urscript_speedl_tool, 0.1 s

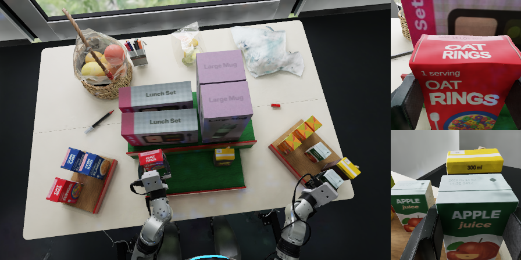R 432 816 94, 78 14 60, 61 -1 -79, 46. L -148 774 154, -23 13 96, 97 -1 23, 66. Camera 926, -1 95 31, 100 1 0

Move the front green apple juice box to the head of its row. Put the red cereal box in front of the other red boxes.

speedl(in_tool([0.019, -0.049, 0.001, 0.23, -0.03, -0.01]), a=5) # right
rq_move(155) # right
speedl(in_tool([0.054, -0.148, 0.003, 0.42, 0.02, -0.04]), a=5) # left
rq_move(95) # left
